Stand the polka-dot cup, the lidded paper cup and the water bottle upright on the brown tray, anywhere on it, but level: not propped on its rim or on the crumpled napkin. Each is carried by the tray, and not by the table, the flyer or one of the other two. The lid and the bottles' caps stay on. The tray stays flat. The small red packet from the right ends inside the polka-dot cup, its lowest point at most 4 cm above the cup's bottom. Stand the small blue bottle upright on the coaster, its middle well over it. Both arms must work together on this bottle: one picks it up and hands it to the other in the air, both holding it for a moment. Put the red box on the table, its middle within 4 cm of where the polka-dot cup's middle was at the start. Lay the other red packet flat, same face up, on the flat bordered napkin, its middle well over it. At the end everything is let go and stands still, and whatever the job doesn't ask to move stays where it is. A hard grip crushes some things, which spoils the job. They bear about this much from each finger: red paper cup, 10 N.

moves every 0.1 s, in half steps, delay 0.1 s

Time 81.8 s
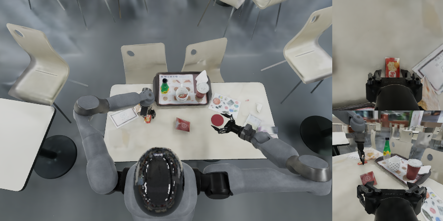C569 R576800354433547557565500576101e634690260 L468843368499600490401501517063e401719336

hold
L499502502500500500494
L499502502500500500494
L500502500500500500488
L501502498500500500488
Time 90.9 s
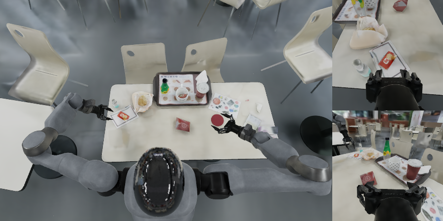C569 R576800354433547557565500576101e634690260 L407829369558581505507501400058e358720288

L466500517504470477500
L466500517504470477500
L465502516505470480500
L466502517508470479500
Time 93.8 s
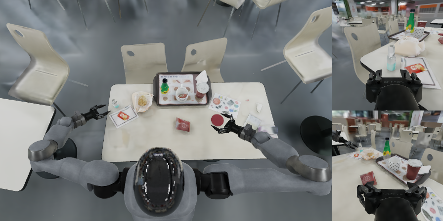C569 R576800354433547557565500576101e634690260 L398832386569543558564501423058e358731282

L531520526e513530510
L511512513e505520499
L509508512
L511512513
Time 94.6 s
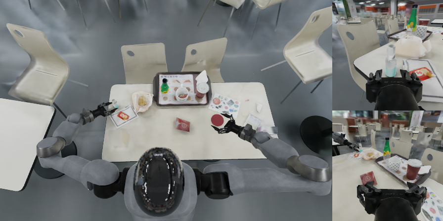C569 R576800354433547557565500576101e634690260 L407838392570543557563501423058e361738287

L507506509
L507504509
L507504509
L504504505
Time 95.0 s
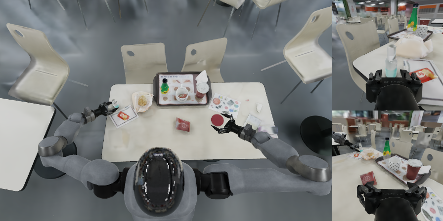C569 R576800354433547557565500576102e634690260 L409839394570543557563501423058e362739288

Le500508493
Le500506493
hold
hold
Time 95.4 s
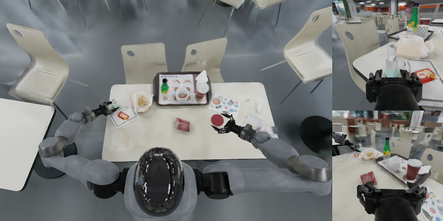C569 R576800354433547557565500576102e634690260 L409839394570543558563501423058e363740288

hold
hold
hold
L500500500500500500460
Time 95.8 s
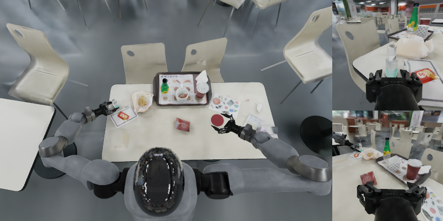C569 R576800354433547557565500576102e634690260 L409839394570543558563501423058e363740288

L500500500500500500460
L500500500500500500460
L500500500500500500465
L500500500500500500465
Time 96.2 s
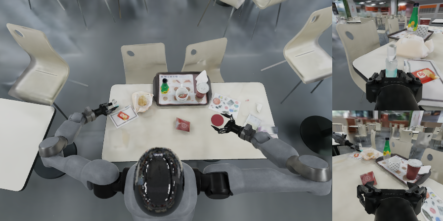C569 R576800354433547557565500576102e634690260 L409839394570543558563501423035e363740288

L500500500500500500465
L500480500
L500458500
L512438500
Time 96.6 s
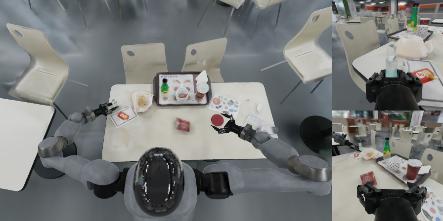C569 R576800354433547557565500576102e634690260 L409839394570543557563501423035e362739287

L526434495
L527458493
L515482498
L503498499
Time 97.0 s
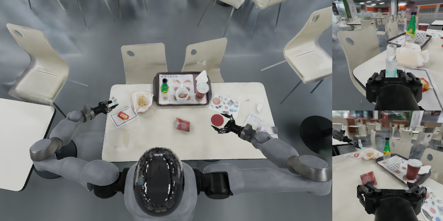C569 R576800354433547557565500576102e634690260 L412828393569543558564501423035e358732283

hold
hold
R500500500500500500470 L519482484500502500490
R500500500500500500470 L536464468500506500490
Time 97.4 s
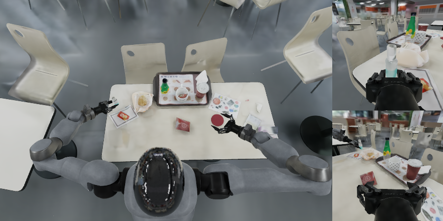C569 R576800354433547557565500576098e634690260 L412827393569543558563501423035e358732282

R500500500500500500478 L539464470501508498490
R500500500500500500494 L547470472499508497490
Re503510488 L556472468498508499490
Re504512486 L563466465500510500490
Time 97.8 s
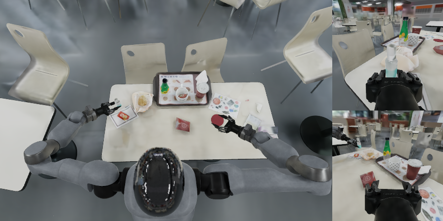C569 R576800354433547557565500576072e634690260 L418822388572543555560501420035e356728279

L548476475501508498490
R483498501500496500500 L550480479501506498490
R467496501498492499500 L558482477500508500490
R454494503498490499500 L573478471501510498490
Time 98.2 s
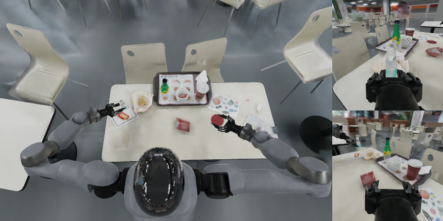C569 R574800354433548556564500577072e635692258 L430817382575543551556501417035e355725276

R466494503500492500500 L552484480501506498490
R457492502500490500500 L552488480500506500490
R445492502498488499500 L559490479500508500490
R431486506500486500500 L574484477499510497490e503518502
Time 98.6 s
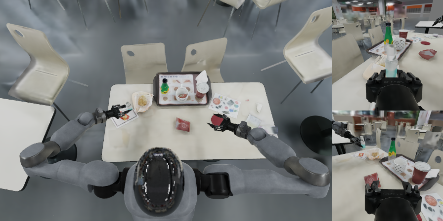C569 R566799355430550551559500581072e635696257 L441814378577543547552501414035e355724276

R452488506500490500500 L556490484498508499490e503518499
R452486506500490500500 L555490486501506498490
R445488507501488498500 L563494484501508498490
R432482508503486499500 L579494477499510497490
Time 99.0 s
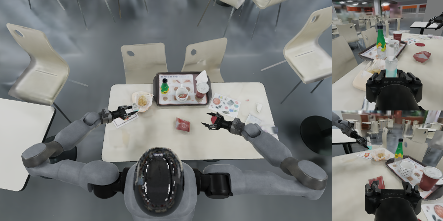C569 R556798355426551544552500586072e636704255 L453813375579543543547501412035e356727277

R451484508502490501500 L556494484500506500490
R452484511502490501500 L555494486500506500490
R444488508499488497500 L565498485500508500490
R430480512502488501500 L581496481501512498490
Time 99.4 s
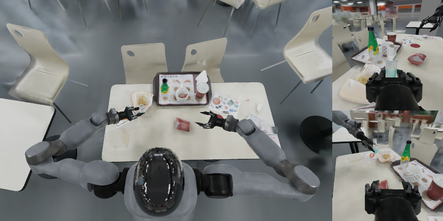C569 R546797355424553538545500590072e636718253 L465812372581544539543501410035e357730280

R449480511503490502500 L555498486501508498490
R450484510502490501500 L554498488499506497490e512530512
R443488510499488497500 L561504488500506500490e517536515
R429482509500486500500 L579498484501510498490
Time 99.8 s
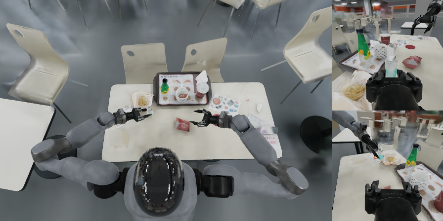C569 R536795357422554532538500592072e634733254 L477812369583543535538501407035e360735284

R447482508502488501500 L554498488498508499490
R454484507503490499500e481550528 L552498491498506499490
R453488509501490498500 L562502490500506500490
R447484508500488500500 L571502487501508498490
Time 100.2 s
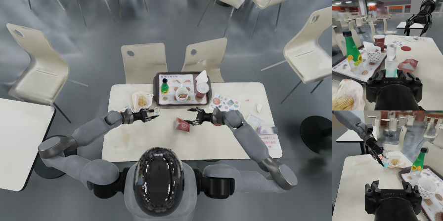C569 R527794357420555526531500595072e630744259 L489813367585544530533501406035e363741288

R458488508501490498500 L554502488501508498490
R477492507 L542504492e519530511
R489496503 L533504496499504502490e516528508
R495498501 L530502497
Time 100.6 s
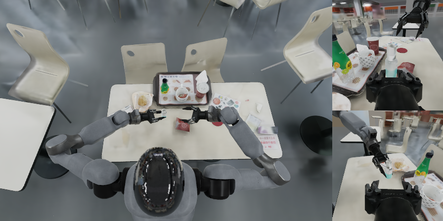C569 R521792358419555522527500596072e627750263 L500813365586543526529501404035e367746292

R495498501 L523500500
R495498501 L519504500500502500490
R495498501 L516504496
R496498502 L513504498
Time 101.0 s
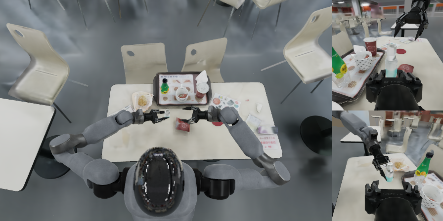C569 R521792358419555522526500596072e627750264 L504813364587543525527501404035e370749294

L513502498500502500490
Re505488503 L513502498
Re505488503 L513502498
L508504498
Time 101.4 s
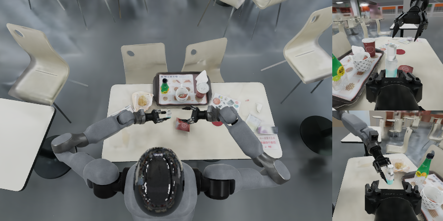C569 R520792358419555522526500597072e627750264 L507813364587543524526501403035e371750295

L504502500
hold
hold
hold
hold
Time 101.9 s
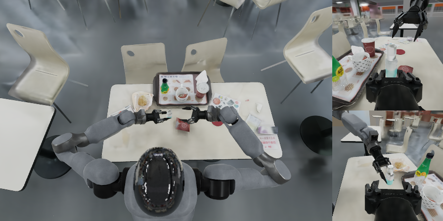C569 R520792358419555522526499597072e627749265 L507813364587543524526501403035e371751295

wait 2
R477512507
R457526514
R442532514
R448530513
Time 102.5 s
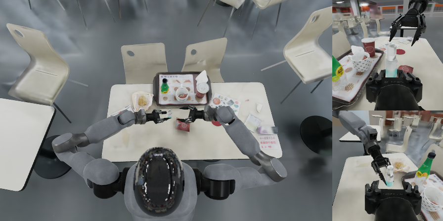C569 R517795360420555522526499596072e625752267 L507814364587543524526501403035e371751296

R456526511
R464520509
R478512506
R481510505
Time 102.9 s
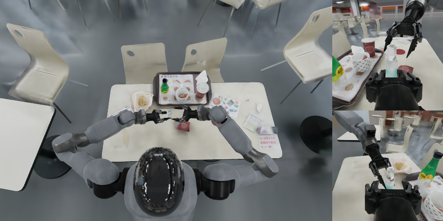C569 R508800362419555522526499597072e620760272 L507814364587543524526501403035e371751296

R481512505
R479510504
R485508502e498500511
R488506504e501496510
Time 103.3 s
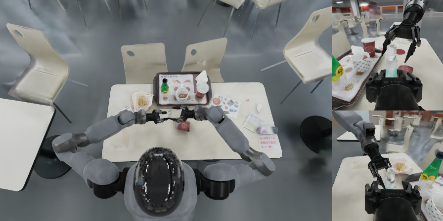C569 R505802363419555522526499597072e618762273 L507814364587543524526501403035e371751296

R490508501
R489508503
R486506501
R489504503
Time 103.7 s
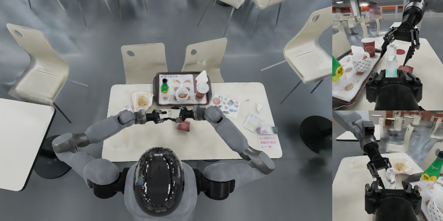C569 R503804364420555522526500597072e618762275 L507814364587543524526501403035e371751296

R495502501
hold
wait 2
R498500499500502500492
R498500499500502500492
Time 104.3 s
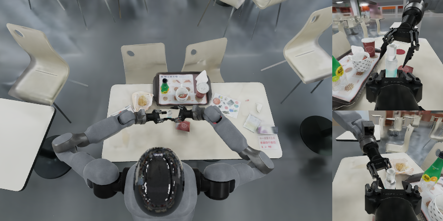C569 R502804364420555522527499596071e617763275 L507814364587543524526501403035e371751296

R498500496499500502484
R498500499499500502484
R498500499500500500484
R500500500500500500484
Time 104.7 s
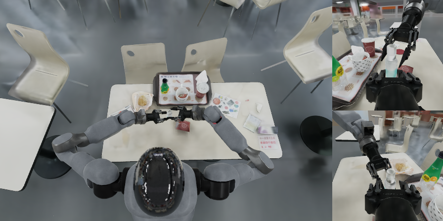C569 R502804364419555523527500596053e617763275 L507814364587543524526501403035e371751296

R500500500500500500484
R500500500500500500484
R500500500500500500484
R500500500500500500484
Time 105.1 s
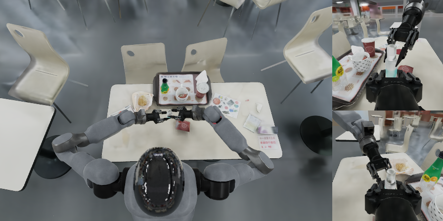C569 R502804364419555522527500596035e617763275 L507814364587543524526501403035e371751296

R500500500500500500492
R500500500500500500492
R500500500500500500492
hold
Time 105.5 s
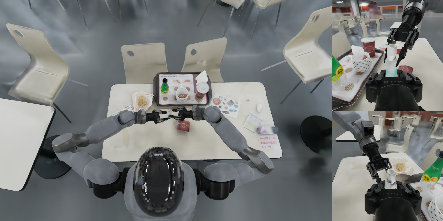C569 R502804364419555522527500596035e617763275 L507814364587543524526501403035e371751296

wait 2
L501500498500502500537
L501500498500502500537
L500500500500500500533
L499500502500500500515
L498500499
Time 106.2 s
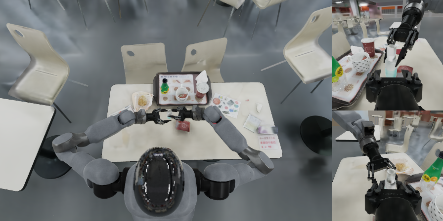C569 R502804364419555522527500596035e617763275 L508813364587543523525501403069e371750296

hold
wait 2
R529504501500506500490 L477490496
R559508503500512500490 L455478489
R557510502501510498490 L461478491
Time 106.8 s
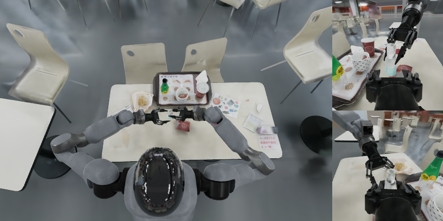C569 R505804364420554525529500596035e618762273 L504813363587543523525501403071e370749294

R556508501500508500490 L465476488
R564506499500512500490 L455474485
R580512503499514497490 L441474490
R552508499498508499490 L464480490
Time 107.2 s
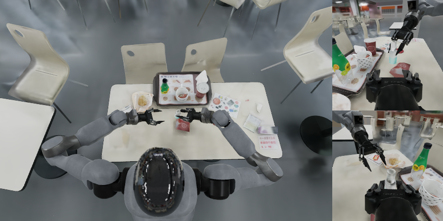C569 R517806365422554531537500593035e624756266 L495808361587543523525501403071e364742288

R553508501500510500490 L463482492500492500500e480480463
R564510501500512500490 L453478488499486497500e474470450
R579514501499514497490 L440476487500484500500
R555510502499510497490 L464482490500490500500
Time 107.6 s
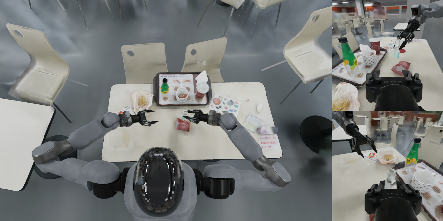C569 R529807365424554537543500590035e628749260 L484805359585543529532501405071e359736280

R556512501499510497490e510480476 L470482491501492498500
R564510501500512500490e510474471 L463482492501490498500
R580516503498514499490 L453484493500486500500
R555512502498510499490 L474486494500490500500
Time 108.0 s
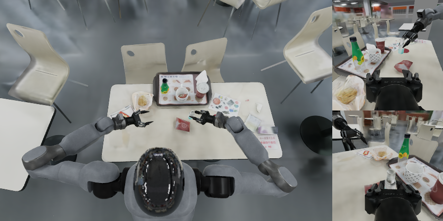C569 R541809365427554542550500586035e630743254 L476802358583543536540501408071e355728274

R555512502499510497490 L492494493
R564510501500512500490 L502496497
R581516502499514497490
R557514499499508497490
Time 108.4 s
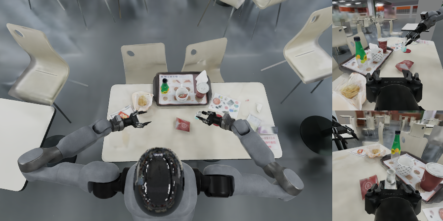C569 R553811366431554548557500582035e633736251 L473801357582543538542501409071e354725271

R554514500498508499490
R564514501500510500490
R581520502499512497490
R556514501499508497490e502484492
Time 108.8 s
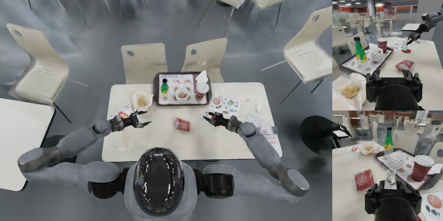C569 R564813366434554553562500578035e634730250 L473801357582543538542501409071e354725271

R555514502e500500493
R562516502
R577524504500504500490
R555516502
